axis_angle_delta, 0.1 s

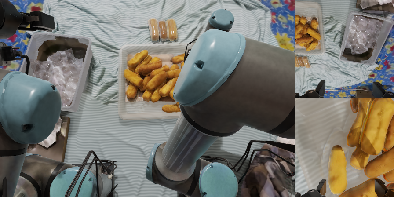R 478 -253 70, -3 0 -100, 34 94 -1, 87. L 373 273 490, 50 2 -86, -3 100 0, 88. Camera 35 12 908, 34 -3 -94, -3 -100 2

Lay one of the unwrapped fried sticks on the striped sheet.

right position: -0.2 -0.2 0.1; rotation: -0.03 -0.07 1.00 0.4; gripper: 7.7
